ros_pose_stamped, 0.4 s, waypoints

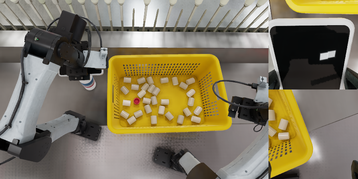R 229 -355 271, 24 -13 -96, 1 -99 14, 98. L 214 238 269, 30 3 -95, -89 -35 -29, 82. Camera -1 -7 830, 31 7 -95, 32 -95 3
right_pose: {position: {x: 0.2294, y: -0.3554, z: 0.2707}, orientation: {x: 0.990, y: 0.014, z: 0.123, w: 0.069}}
right_gripper: {position: 0.0982}
left_pose: {position: {x: 0.2145, y: 0.2376, z: 0.2693}, orientation: {x: -0.815, y: 0.560, z: -0.116, w: 0.100}}
left_gripper: {position: 0.0819}

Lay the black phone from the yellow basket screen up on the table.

right_pose: {position: {x: 0.2279, y: -0.2940, z: 0.2474}, orientation: {x: 0.992, y: -0.041, z: 0.102, w: 0.058}}
left_pose: {position: {x: 0.1713, y: 0.3058, z: 0.2703}, orientation: {x: -0.846, y: 0.505, z: -0.106, w: 0.133}}
left_gripper: {position: 0.0705}
